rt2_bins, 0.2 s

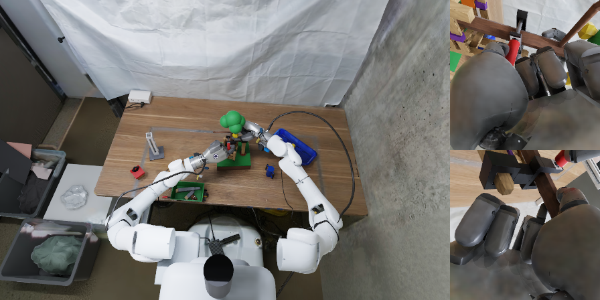R 598 5 243, -9 75 -65, -99 -12 0, 20, tips -28 -151 233, -26 -180 234, -7 -141 131, 15 -145 126, 32 -145 125. L 553 20 194, 85 -34 -42, 9 -68 73, 13, tips -45 150 234, -45 171 235, -17 134 146, 1 139 144, 16 149 121. Camera -128 5 1299, 51 3 -86, 8 -100 2

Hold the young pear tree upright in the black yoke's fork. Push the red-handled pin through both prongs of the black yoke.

0 128 128 128 128 128 128 255 128 128 128 128 128 128 128 128 128 128 128 128 128 128 128 132 129 128 128 128 128 255 128 128 128 128 128 128 128 128 128 128 128 128 128 128 128
